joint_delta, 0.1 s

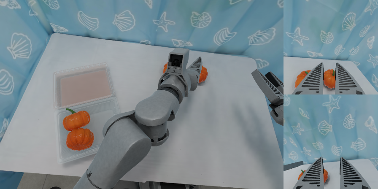R joints -129 -4 18 -155 33 -18 -1, 424 -302 203, 98 -1 -18, -6 -97 -25, 54. L joints 66 23 29 -128 -58 42 25, 543 -115 154, 70 -62 -35, -51 -78 37, 38. Camera 236 147 560, 41 -13 -90, -14 -99 7

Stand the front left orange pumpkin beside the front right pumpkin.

R500500500500500500500499 L544517444432470546518502
